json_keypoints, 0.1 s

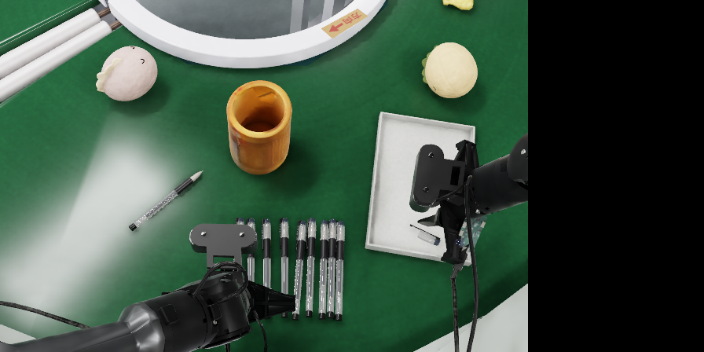R 343 -251 84, 16 32 -93, -97 23 -9, 25. L 229 20 50, 32 -5 -95, 3 100 -4, 5. Camera 7 -9 850, 45 -1 -89, 0 -100 2
{"right": {"points": [323.7, -289.1, 196.5, 364.6, -256.0, 86.3, 321.0, -245.9, 82.3]}, "left": {"points": [190.3, 26.1, 163.4, 228.9, 32.8, 49.2, 228.1, 7.9, 50.2]}}

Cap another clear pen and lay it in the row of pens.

{"right": {"points": [317.8, -303.5, 177.8, 351.6, -275.0, 64.0, 307.8, -261.6, 63.5]}, "left": {"points": [190.9, 30.4, 165.5, 234.5, 41.9, 53.9, 234.5, 21.9, 53.6]}}
